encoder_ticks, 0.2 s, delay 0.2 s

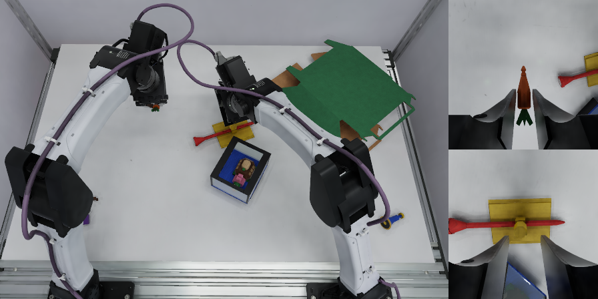R joints 32 129 110 -40 8 9, 459 -37 88, 50 16 -85, 34 -94 2, 41. L joints -19 118 113 -58 -11 -20, 454 169 159, 47 3 -88, 7 -100 0, 16. Camera 1 -7 860, 42 0 -91, 1 -100 0
2412,3515,3299,1594,2135,2154,41,1827,3395,3336,1389,1923,1816,16

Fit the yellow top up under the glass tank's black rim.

2413,3518,3297,1601,2119,2155,42,1827,3395,3336,1389,1923,1816,0
